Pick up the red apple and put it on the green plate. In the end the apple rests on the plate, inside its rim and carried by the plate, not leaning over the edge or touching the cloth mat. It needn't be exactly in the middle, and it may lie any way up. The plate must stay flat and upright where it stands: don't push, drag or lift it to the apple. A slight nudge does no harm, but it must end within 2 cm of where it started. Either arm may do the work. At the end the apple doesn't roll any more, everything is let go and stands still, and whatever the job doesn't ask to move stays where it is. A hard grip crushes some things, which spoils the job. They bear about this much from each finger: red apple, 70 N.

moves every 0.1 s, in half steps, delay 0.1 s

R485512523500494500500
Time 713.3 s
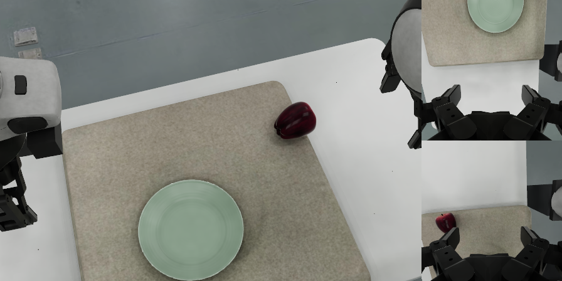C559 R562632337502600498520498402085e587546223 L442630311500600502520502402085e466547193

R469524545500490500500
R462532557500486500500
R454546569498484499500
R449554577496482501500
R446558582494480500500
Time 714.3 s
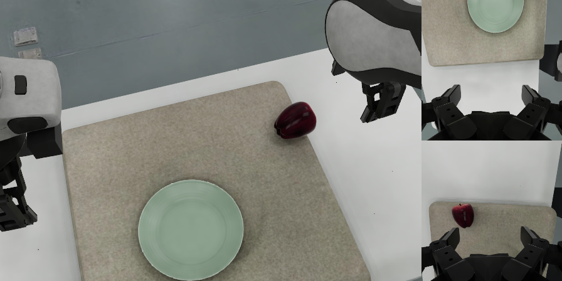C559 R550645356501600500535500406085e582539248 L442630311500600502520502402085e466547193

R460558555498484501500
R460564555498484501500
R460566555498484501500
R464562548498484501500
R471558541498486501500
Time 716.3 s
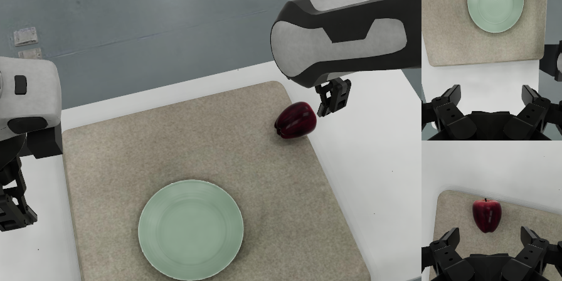C559 R540665371500600500549500413085e573541275 L442630311500600502520502402085e466547193

R494508505
R497506503
R499502502
hold
hold
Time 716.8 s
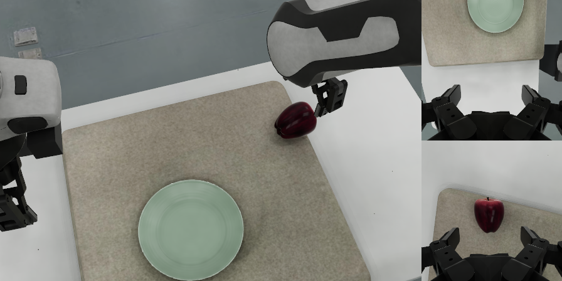C559 R539667372500600500550500414085e573541277 L442630311500600502520502402085e466547193

R502496499
R502496499
R503498497
R503498497
R503498497
R503498497
R503498497
R503498497
R503498497
R501498496
R501498496
R501498496
R501498496
R501498496
R507526504501498498500
R514554510501496498500
R513556512
R511578512
R507586512
R505588512499496498500
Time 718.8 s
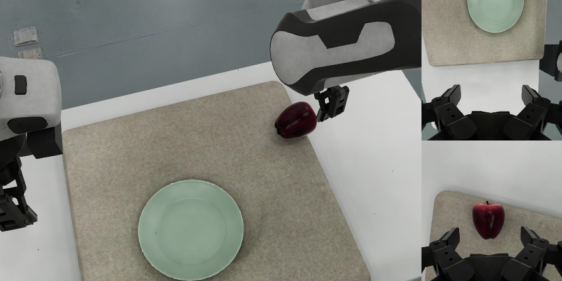C559 R541672372499600500551501414085e572542280 L442630311500600502520502402085e466547193

R503582511
R503572511
R503560511
R503548511
R503538511
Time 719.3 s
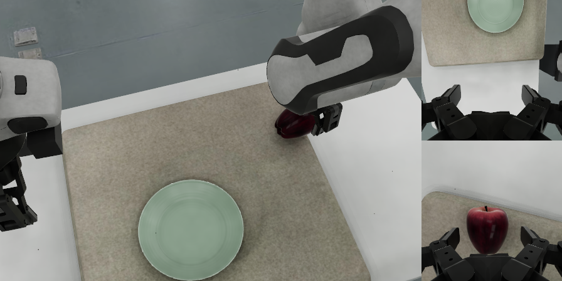C559 R541685372499600499552500414085e570546288 L442630311500600502520502402085e466547193

R503534511
R503532511
R503534511
R503536511
R503534511
